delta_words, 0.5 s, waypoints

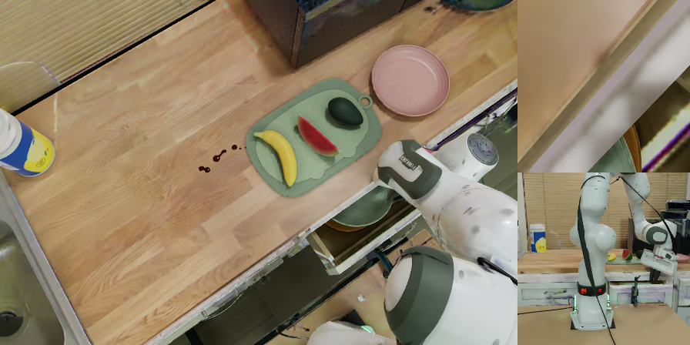R 348 1069 216, -22 97 -6, 95 20 -23, 5. Camera 991, 0 97 25, 100 0 0

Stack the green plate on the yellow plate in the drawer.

R left 1 down 20 near 3 tipaway 18 ccw 6 close 5
